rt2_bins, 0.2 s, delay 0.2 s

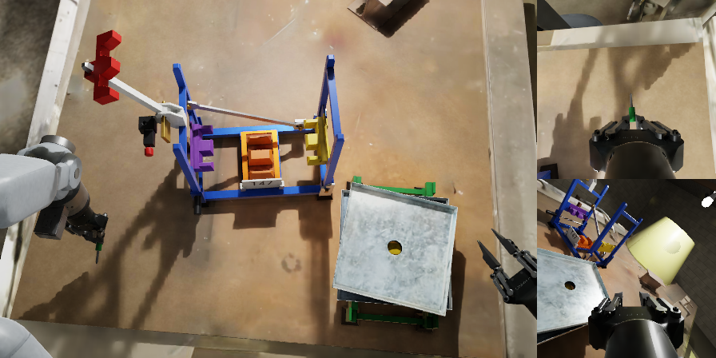R 388 -331 222, 82 49 -30, 55 -53 65, 31. L 352 441 63, -20 -2 -98, 3 100 -2, 12. Camera 156 56 1149, 32 3 -95, 8 -100 0

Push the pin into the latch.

0 128 128 128 128 128 128 178 150 121 162 121 107 104 255
